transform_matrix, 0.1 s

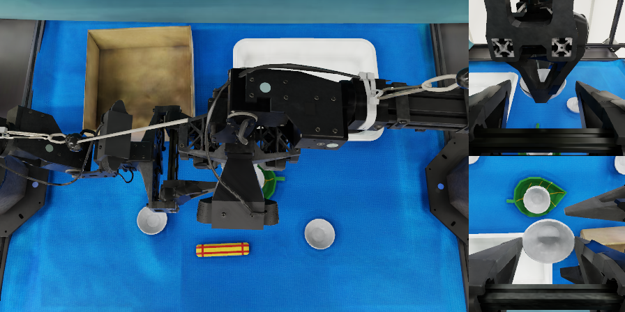R 1 0 218, -1 0 -100, 1 100 0, 55. L -2 26 218, 1 -100 -2, -100 -1 -1, 69. Camera -167 5 798, 28 0 -96, 2 -100 0
right matrix: -1.000 0.015 -0.008 0.001 0.015 1.000 0.002 0.000 0.008 0.002 -1.000 0.218; gripper: 0.055
left matrix: -0.011 -1.000 0.005 -0.002 -0.019 -0.005 -1.000 0.026 1.000 -0.011 -0.019 0.218; gripper: 0.069

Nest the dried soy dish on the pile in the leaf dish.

right matrix: -0.999 0.039 -0.008 0.002 0.039 0.999 0.003 -0.005 0.008 0.002 -1.000 0.212; gripper: 0.014
left matrix: -0.061 -0.998 -0.001 -0.004 -0.114 0.008 -0.993 0.060 0.992 -0.061 -0.115 0.211; gripper: 0.070
